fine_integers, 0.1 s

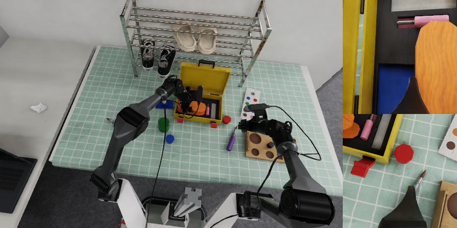R 318 -276 147, 52 12 -85, 24 -97 1, 56. L 435 -26 68, 16 -44 -88, -98 4 -20, 56. Camera -117 40 910, 50 3 -87, 11 -99 3
31773,-27589,14712,-29417,-3537,-8500,5642,43498,-2645,6810,19433,-21275,6600,5550

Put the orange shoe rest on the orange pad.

31754,-27579,14716,-29412,-3532,-8499,5644,43367,-2639,6397,19413,-21359,6487,1447
